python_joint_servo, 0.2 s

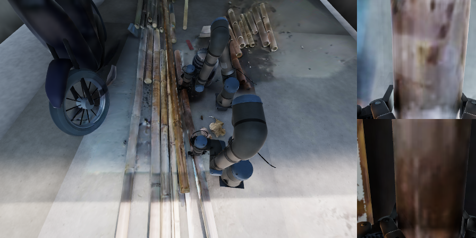R joints -92 -115 -144 -2 92 75, 392 -460 31, 16 4 -99, -96 -21 -17, 68. L joints -92 -104 -159 -7 90 73, 242 190 31, -1 0 -100, -97 -24 1, 71. Camera 355 541 1191, 4 -50 -86, -100 -9 0
right.servo_j([-1.599, -2.008, -2.514, -0.027, 1.614, 1.315])
right.gripper.move(0.068)
left.servo_j([-1.604, -1.818, -2.782, -0.115, 1.565, 1.279])
left.gripper.move(0.071)

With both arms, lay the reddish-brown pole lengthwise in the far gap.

right.servo_j([-1.600, -2.009, -2.513, -0.026, 1.614, 1.315])
right.gripper.move(0.072)
left.servo_j([-1.604, -1.819, -2.782, -0.112, 1.565, 1.279])
left.gripper.move(0.031)
